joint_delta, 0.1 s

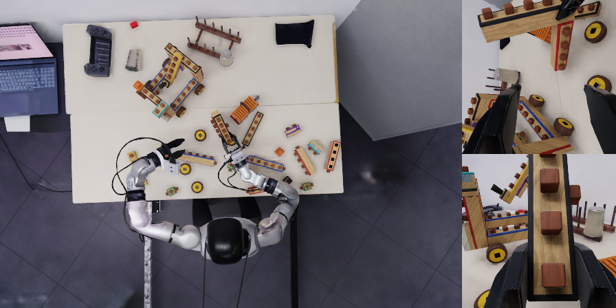R joints -45 -37 59 -9 45 -10 -38, 372 -19 160, 91 39 9, 40 -92 0, 31. L joints -106 85 -105 22 -50 -45 -49, 343 149 242, 40 -78 -49, -66 12 -74, 50. Camera 240 -24 1505, 5 -1 -100, -9 -100 0

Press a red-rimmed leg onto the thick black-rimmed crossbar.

R469382540436444570540469 L502499502503499500499501
